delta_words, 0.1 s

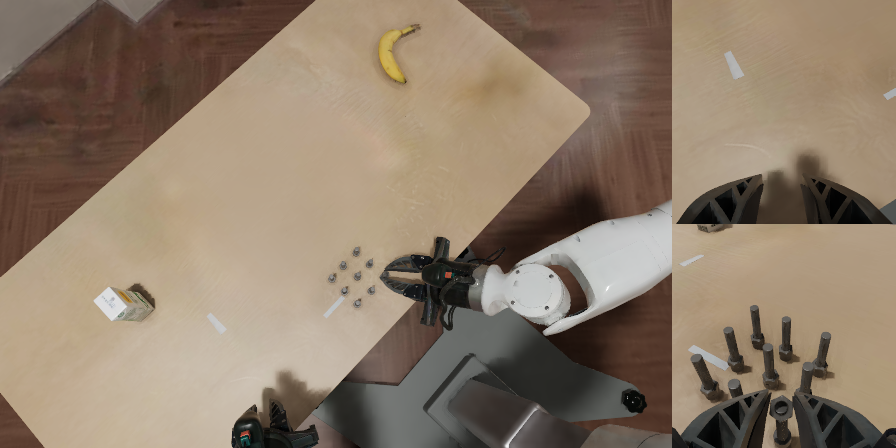R 87 832 103, -81 55 19, 23 0 97, 13. L -119 760 -114, -15 86 48, 95 0 30, 21. Camera 892, -1 97 23, 100 1 0

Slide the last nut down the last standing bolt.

R right 1 down 2 tipright 2 close 7 L right 0 tipaway 0 open 1
